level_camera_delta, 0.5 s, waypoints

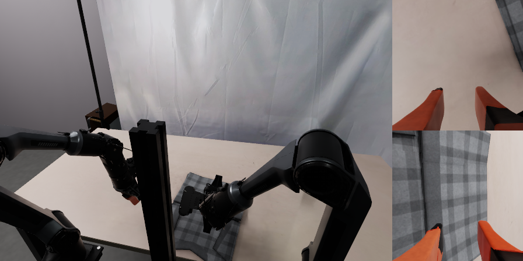R 51 538 493, 5 66 75, 25 -73 63, 35. L -209 532 501, 13 98 14, 75 0 -66, 32. Camera 620, 0 49 87, 100 0 0

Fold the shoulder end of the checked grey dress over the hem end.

R419513406419468508510 L500500500500500500499
